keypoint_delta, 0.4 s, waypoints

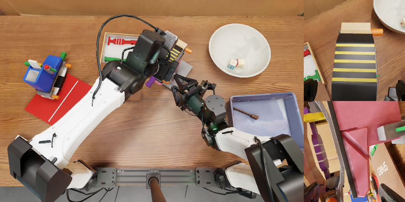R 94 660 279, -60 18 78, -7 96 -27, 64. L 45 562 326, 43 67 61, 82 -1 -57, 78. Camera 816, 1 95 30, 100 -1 0

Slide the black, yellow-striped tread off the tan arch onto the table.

R500500500500495501499504499 L502522507501505495493504500
